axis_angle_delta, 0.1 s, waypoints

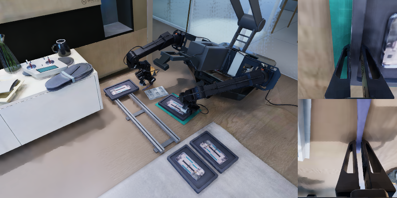R 79 -417 16, -31 -2 -95, 7 -100 0, 7. L 106 53 34, 0 0 -100, 8 -100 0, 10. Camera 964 611 1024, -48 -58 -66, -77 64 0

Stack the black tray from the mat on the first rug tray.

right position: 0.1 -0.1 0.3; rotation: 0.63 -0.32 -0.71 0.2; gripper: 2.1
left position: -0.1 1.1 2.2; rotation: -0.20 -0.05 0.98 0.3; gripper: 0.0
